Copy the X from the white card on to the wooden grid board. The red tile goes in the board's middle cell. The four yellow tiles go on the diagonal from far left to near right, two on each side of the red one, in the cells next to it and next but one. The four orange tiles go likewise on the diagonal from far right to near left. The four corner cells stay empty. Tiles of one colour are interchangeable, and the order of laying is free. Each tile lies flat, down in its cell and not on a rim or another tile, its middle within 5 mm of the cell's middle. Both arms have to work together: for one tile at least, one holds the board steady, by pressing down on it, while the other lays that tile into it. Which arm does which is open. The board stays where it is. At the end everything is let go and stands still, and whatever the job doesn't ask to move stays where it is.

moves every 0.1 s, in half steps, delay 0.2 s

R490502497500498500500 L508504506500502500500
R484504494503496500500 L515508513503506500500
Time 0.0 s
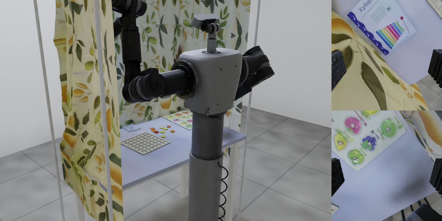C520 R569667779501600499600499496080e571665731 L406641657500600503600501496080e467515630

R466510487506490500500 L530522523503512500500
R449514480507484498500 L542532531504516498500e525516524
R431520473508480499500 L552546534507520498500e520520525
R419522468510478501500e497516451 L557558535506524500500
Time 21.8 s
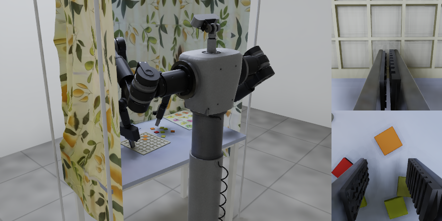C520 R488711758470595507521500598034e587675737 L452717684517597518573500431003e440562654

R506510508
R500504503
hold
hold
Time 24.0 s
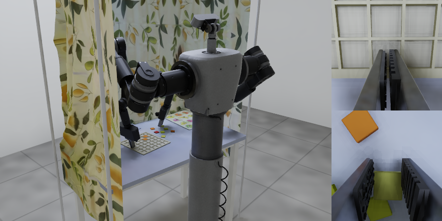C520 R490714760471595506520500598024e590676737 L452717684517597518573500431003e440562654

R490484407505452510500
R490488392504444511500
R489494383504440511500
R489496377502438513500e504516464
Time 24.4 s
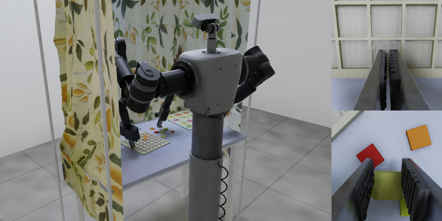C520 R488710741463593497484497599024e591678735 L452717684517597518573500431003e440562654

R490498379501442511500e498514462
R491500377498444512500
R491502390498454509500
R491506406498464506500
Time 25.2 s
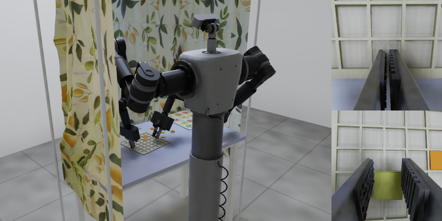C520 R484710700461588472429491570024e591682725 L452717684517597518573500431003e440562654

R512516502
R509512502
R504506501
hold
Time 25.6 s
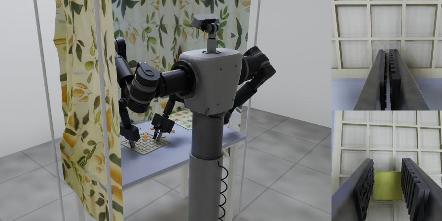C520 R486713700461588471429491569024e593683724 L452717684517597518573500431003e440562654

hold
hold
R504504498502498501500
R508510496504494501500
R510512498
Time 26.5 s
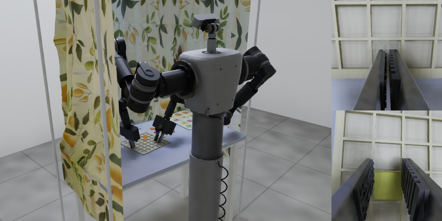C520 R488716699462588472427490567024e595684724 L452717684517597518573500431003e440562654

hold
hold
hold
R500500500500500500514
R500500500500500500510
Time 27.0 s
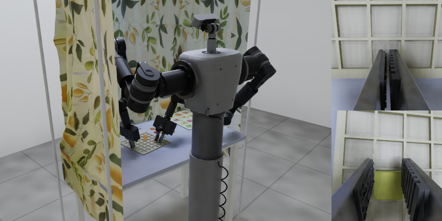C520 R488716699461588472427489567024e596684724 L452717684517597518573500431003e440562654

hold
hold
hold
hold
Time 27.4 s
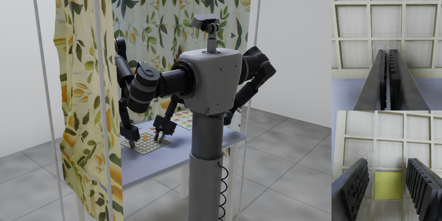C520 R488716699461588472427489567034e596684724 L452717684517597518573500431003e440562654

hold
R498486499
R496470499
R495472506500512500500
R495480512500524500500
R499486528500542497500
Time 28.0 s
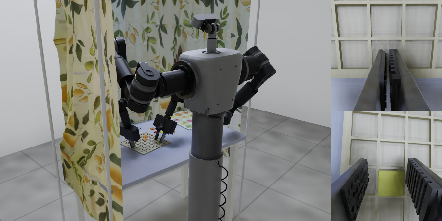C520 R488712700461588474429490570034e595684724 L452717684517597518573500431003e440562654

R504486545500558494500
R506486558500572494500
R506488570498584493500
R507490572495588493500e480502446
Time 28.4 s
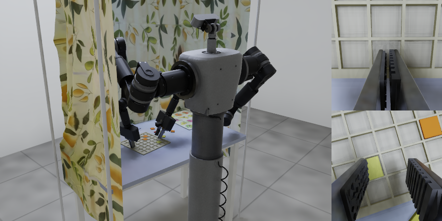C520 R489710710457590493466491594034e594685719 L452717684517597518573500431003e440562654

R508492577495592493500e469496447
R511496580494594495500
R512496581493592496500
R513500577491586498500
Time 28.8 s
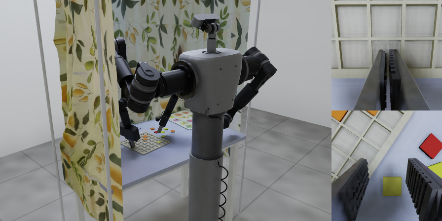C520 R491708729466592519536494593034e590684711 L452717684517597518573500431003e440562654

R513502574491582498500
R514504567491572498500e464478517
R511506562494562500500e471480528
R510508559496552502500
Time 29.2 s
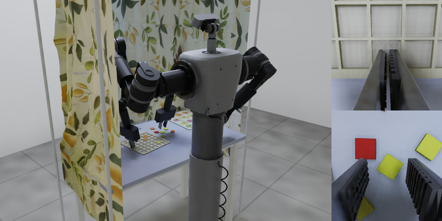C520 R495710744484595528584498554034e582681708 L452717684517597518573500431003e440562654

R514510549494544500500
R513512537497534500500
R508514528497524500500e499494528
R507514516497514500500e505498531
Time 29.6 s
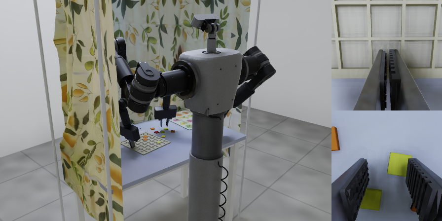C520 R498712755493595529597499524034e579678711 L452717684517597518573500431003e440562654

R506510518500506500500
R504506508
R502504501
Re505500515
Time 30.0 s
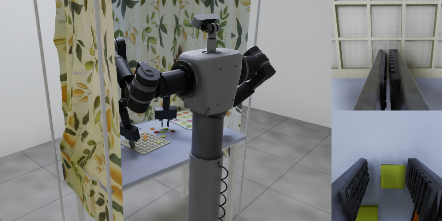C520 R499714758496596528599500514034e579677715 L452717684517597518573500431003e440562654

Re505500515
R500498506
hold
hold
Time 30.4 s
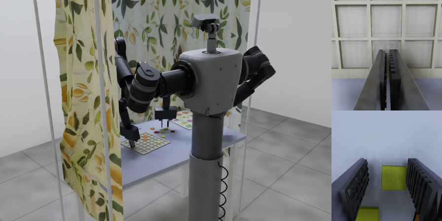C520 R499715758495596528599501514034e579677717 L452717684517597518573500431003e440562654

hold
R507508501500502500500
R513516503500504500500
R509516505
R504518501
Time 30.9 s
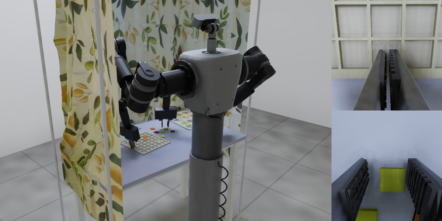C520 R500716759496596528599500513034e580678717 L452717684517597518573500431003e440562654

R503512500501502498495e510502516
R503506500501502498495e509500521
R500500500500500500490
R500500500500500500490
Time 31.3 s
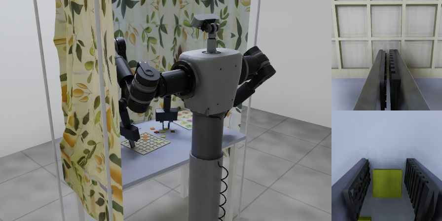C520 R501718759496596528599500512031e581679717 L452717684517597518573500431003e440562654

R500502500500502500491
R500500500500500500492
R500500500500500500495
R498486499500500500495
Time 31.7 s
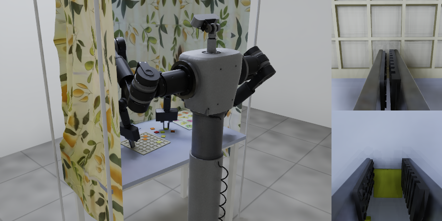C520 R501718759497596528599500512024e582678719 L452717684517597518573500431003e440562654

R496470499500500500505
R494476498500494500500
R491484495502486501500
R489488485503474500500
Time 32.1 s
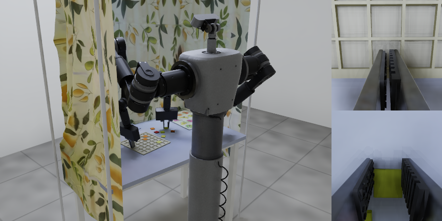C520 R501715758496596528599500513024e581678719 L452717684517597518573500431003e440562654

R485486474504462498500e513504519
R480488462506452500500e517506520
R475490458507444501500
R473492448507434501500
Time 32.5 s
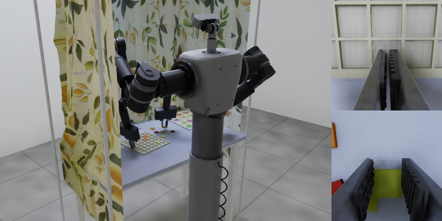C520 R497712752489595528591499541024e583679722 L452717684517597518573500431003e440562654

R471492441507428501500
R471494436507424504500
R469494429507420504500
R470496427506418505500
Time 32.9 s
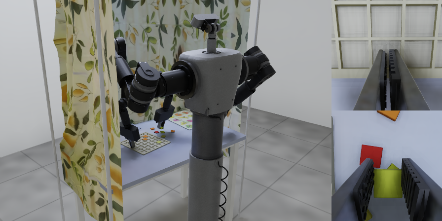C520 R490709739472593522556497583024e587680725 L452717684517597518573500431003e440562654

R470496427505416507500
R473500430505420507500e507500514
R472500429505422507500e496496507
R474500428502426507500
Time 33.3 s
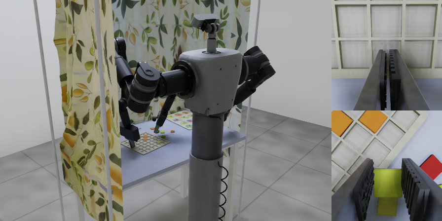C520 R483709723458591503494494600024e589680729 L452717684517597518573500431003e440562654

R476500435500432506500
R477502441499442504500
R476504448499448504500
R481504455500462503500
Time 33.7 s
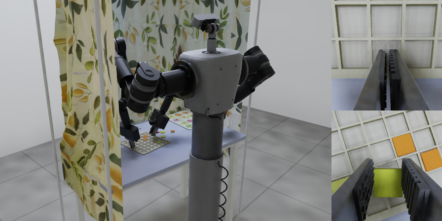C520 R478709708458589481445492583024e587678731 L452717684517597518573500431003e440562654

R483506462500476503500e478492486
R486506473500486503500
R494508482
R504512493
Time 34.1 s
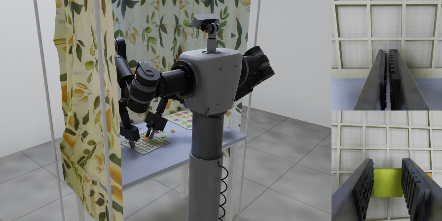C520 R474710700461588472428490569025e583676731 L452717684517597518573500431003e440562654

R511516499
R512516502
R510512501
R507506501
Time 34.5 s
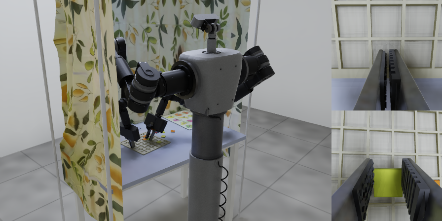C520 R474712699461587471428490569025e583676730 L452717684517597518573500431003e440562654

R503504500
R500502500
hold
R507508504
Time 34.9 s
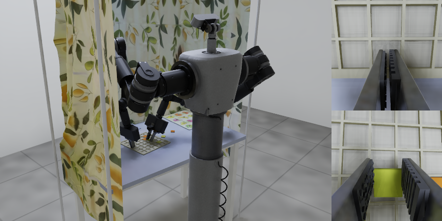C520 R475713699461587472428490569025e585677730 L452717684517597518573500431003e440562654

R512514508503502500500
R510514506
R507510501
R508506499
R508504499
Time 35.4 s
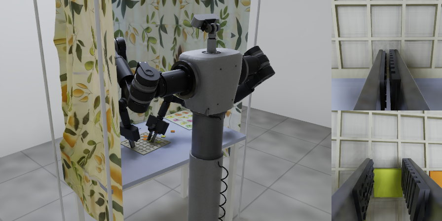C520 R477715700461588473429489569025e586678730 L452717684517597518573500431003e440562654

R506504500
hold
hold
hold
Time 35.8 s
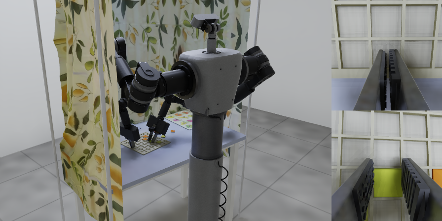C520 R477716700460587473429489570025e588679730 L452717684517597518573500431003e440562654

R502500501498500499514
R502500501498500499510
hold
hold
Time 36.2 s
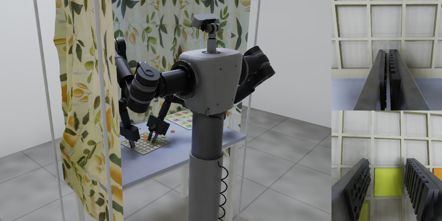C520 R478716700460588473429489570036e588679730 L452717684517597518573500431003e440562654

hold
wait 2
R496484499
R495470496
R497474503502510501500
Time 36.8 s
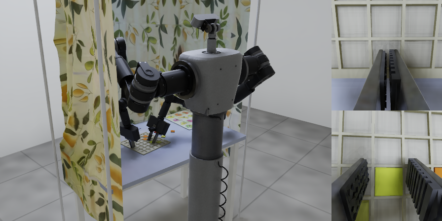C520 R479716700461588473429490570035e587679730 L452717684517597518573500431003e440562654

R499482507500520500500
R511486518498538499500
R519486530498554499500
R527486539497566500500
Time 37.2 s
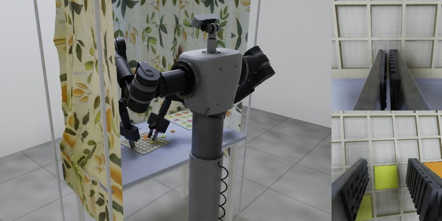C520 R478711702458588480442490581035e588679729 L452717684517597518573500431003e440562654

R534490550497578497500
R540492555497586497500e523526433
R542494559496590499500e514522425
R546496554494590500500
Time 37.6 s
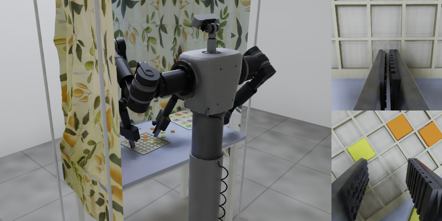C520 R486709715455589506498492600035e593684721 L452717684517597518573500431003e440562654

R546496557494592500500
R546498557496588502500
R546500554496584502500
R544504550496578502500
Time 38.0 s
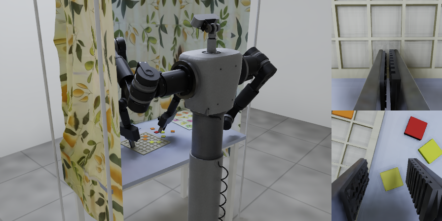C520 R496708729468589532564495577035e593686708 L452717684517597518573500431003e440562654

R541504548496574502500
R539508544497564503500
R533508538497554503500e487494510
R530512533496546502500e492494522
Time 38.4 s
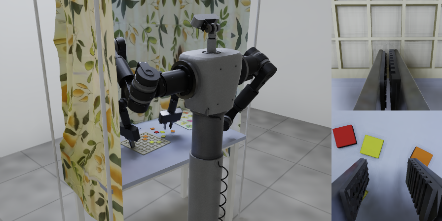C520 R505709740488590542595499530035e589685702 L452717684517597518573500431003e440562654

R524510534499538502500
R519512524500526500500
R515512516500518500500
R509510511500512500500e506502524
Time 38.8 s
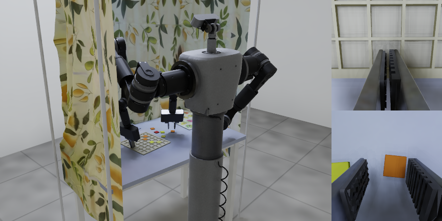C520 R511712746500591542600500502035e588684704 L452717684517597518573500431003e440562654

R505510507e509502529
R504506511
R502502504
hold
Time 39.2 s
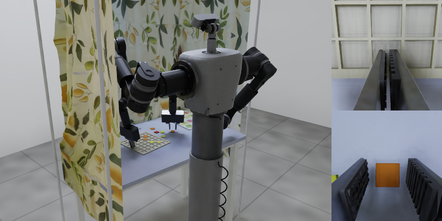C520 R513714747502591542600500496035e588684706 L452717684517597518573500431003e440562654

Re504500511
Re504500511
hold
hold
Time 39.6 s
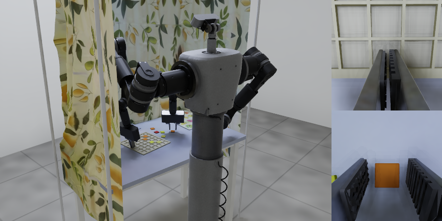C520 R513714748502591542600500496035e589684707 L452717684517597518573500431003e440562654

hold
R502512504
R504522511
R504520508
R502514501
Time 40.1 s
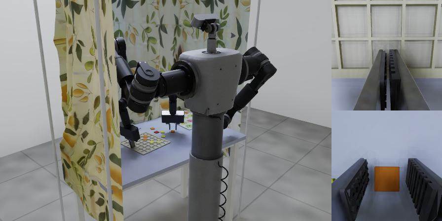C520 R513715749502591542600500496035e589685708 L452717684517597518573500431003e440562654

R501508498500500500495e509502518
R501506498500500500495e507500522
R502502504500500500490
R500500503500500500490
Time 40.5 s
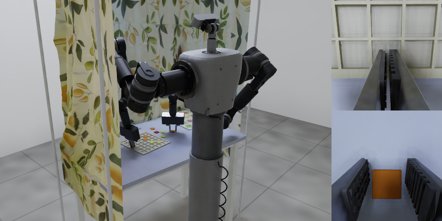C520 R513718749502591542600500496031e591685710 L452717684517597518573500431003e440562654

R500502503500500500490
R502502501500500500492
R500500500500500500493
R500500500500500500495
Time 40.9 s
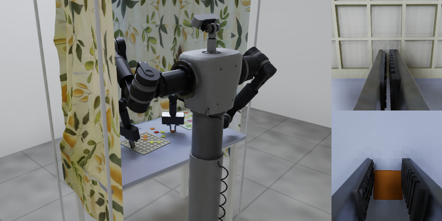C520 R513718749502591542600500496024e591685711 L452717684517597518573500431003e440562654

R500488500500502500505
R498474499
R493476496502494501500
R490484494502486501500
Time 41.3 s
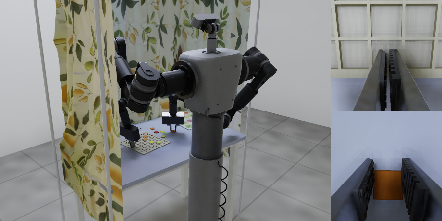C520 R513717749502591542600499495024e591685711 L452717684517597518573500431003e440562654

R486488486501476498500
R477488478503466500500e510502522
R469488468504456501500e513502524
R464490465506446500500
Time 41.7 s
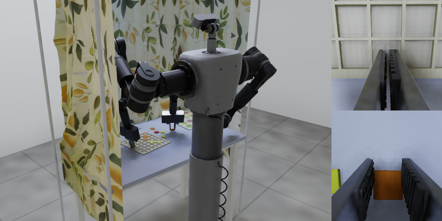C520 R510713745495591542599499513024e591685713 L452717684517597518573500431003e440562654

R459492455507438498500
R456492450508434499500
R451492443507428501500
R450492439506422502500
